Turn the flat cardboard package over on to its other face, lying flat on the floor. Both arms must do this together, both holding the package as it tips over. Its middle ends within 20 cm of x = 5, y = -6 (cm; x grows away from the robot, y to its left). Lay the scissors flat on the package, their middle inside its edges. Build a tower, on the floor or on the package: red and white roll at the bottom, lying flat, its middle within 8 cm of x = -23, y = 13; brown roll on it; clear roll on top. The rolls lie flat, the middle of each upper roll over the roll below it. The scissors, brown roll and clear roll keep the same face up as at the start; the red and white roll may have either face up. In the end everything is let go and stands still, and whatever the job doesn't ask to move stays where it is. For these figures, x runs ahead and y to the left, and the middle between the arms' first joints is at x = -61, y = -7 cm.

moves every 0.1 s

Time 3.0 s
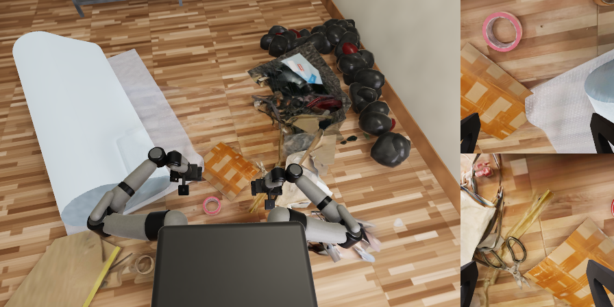C561 R539788357498600498400498497089e600732300 L452772366501600498400501497089e395714304

R496507505502492498500 L504513497500494500500
R495514510505484495500 L510528491500490500500
R488521518509476494500e481521523 L516547484499484499487
R485524524511469492500e477520529 L518558481499479499487e499516491
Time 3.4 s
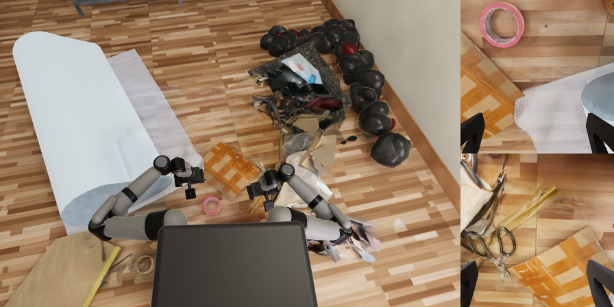C561 R535796359505600505405506469089e595739304 L455785364500600500403500477079e394720302

R482524527511467492500 L520564477498477499485e502520493
R481523528512467493500 L519558482500477499492
R481526525511466492500 L521556485501477499487
R480529522511466492500 L525558480499478498491
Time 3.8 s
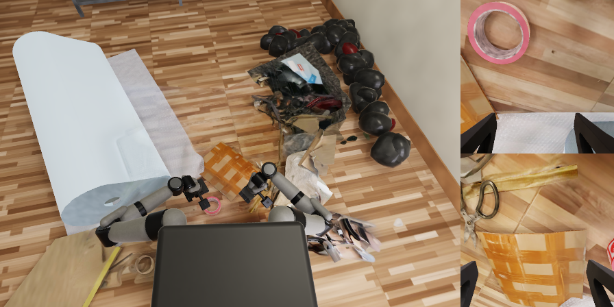C561 R527807367507597523428521434089e584746314 L460810359498600501417498444060e397731298

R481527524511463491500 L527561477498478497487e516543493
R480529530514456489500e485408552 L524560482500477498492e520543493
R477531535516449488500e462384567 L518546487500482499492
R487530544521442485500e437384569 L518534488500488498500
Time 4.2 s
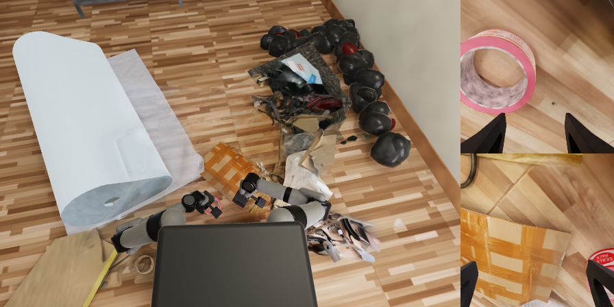C561 R516819369503595532451529418089e578732325 L466831353498600500436498423046e403747296

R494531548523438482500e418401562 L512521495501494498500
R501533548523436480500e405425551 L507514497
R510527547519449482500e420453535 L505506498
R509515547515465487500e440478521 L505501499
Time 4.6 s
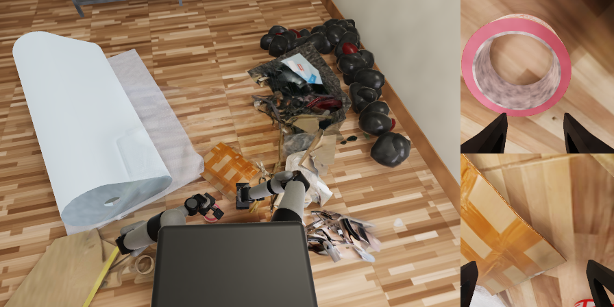C561 R515834376493587548507548413089e556714339 L467836352499600500440499420045e405751295

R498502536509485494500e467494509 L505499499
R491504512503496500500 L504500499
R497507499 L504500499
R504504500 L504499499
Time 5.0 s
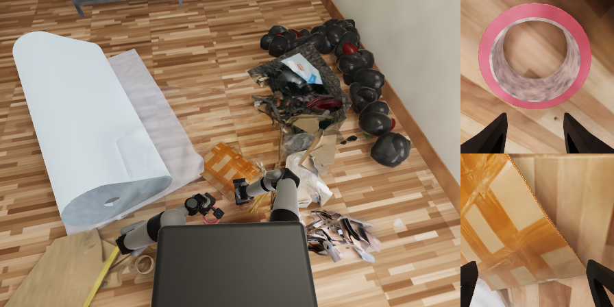C561 R511835381489585551515552416089e548714340 L468836353499600501440500420045e405751295

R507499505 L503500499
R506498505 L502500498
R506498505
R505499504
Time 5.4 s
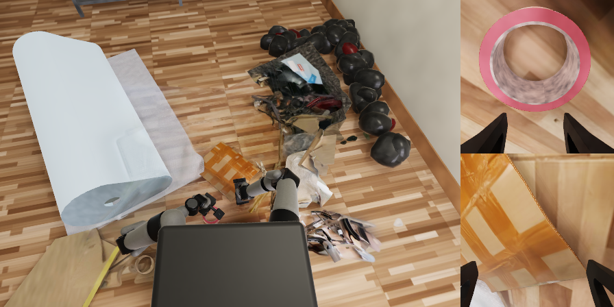C561 R512835381490585551515553416089e548714340 L468836352499600500439500421045e406751295

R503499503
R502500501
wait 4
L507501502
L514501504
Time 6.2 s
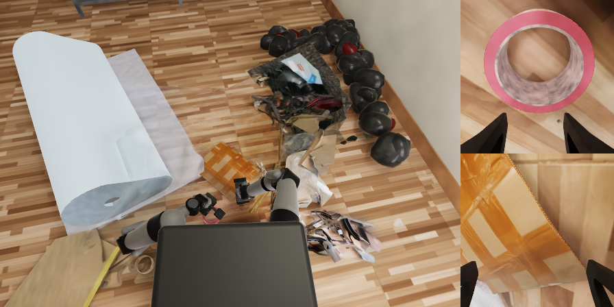C561 R513835382490585552515553416089e548713340 L470836353500600501439501421045e407752295

L525501506
Re490495502 L528503508
Re489494502 L525512507
R495497503 L519520506
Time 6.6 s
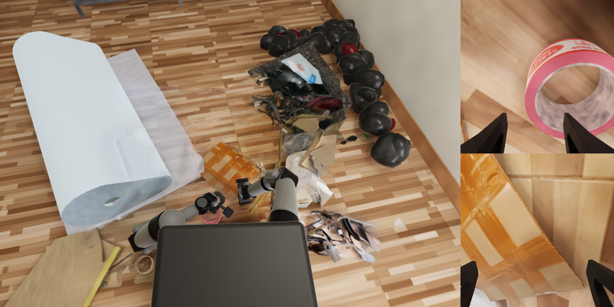C561 R516836381492586551515552416089e547712341 L480839355501600501439501421045e414758298

R491498502 L509522503
L504521499
R500501498 L502514501
L501509502
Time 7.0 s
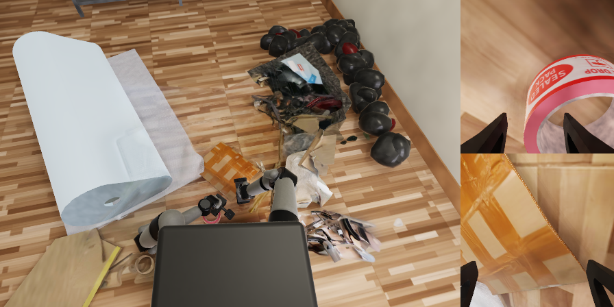C561 R513835382490585552515553416089e546712341 L481847355499600500439499421045e418762299

L501504502500500500460
L500502502500500500460
L500500502500500500471
L499500502500500500490
